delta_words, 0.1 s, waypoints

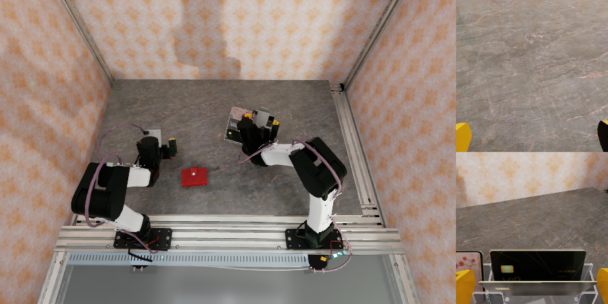R 137 817 606, 33 27 90, 94 -2 -33, 92. L -285 874 539, -8 47 88, 100 3 8, 93. Camera 938, 0 87 49, 100 0 0

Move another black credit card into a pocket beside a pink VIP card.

R right 1 down 4 tipaway 0 open 1 L right 0 tipaway 0
